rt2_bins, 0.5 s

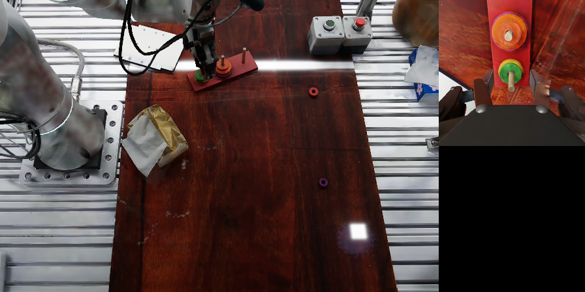R 315 181 54, 1 0 -100, 39 -92 0, 49. Camera 360 -353 847, -1 38 -93, 100 0 0

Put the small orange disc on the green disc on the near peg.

0 145 136 128 128 128 128 123
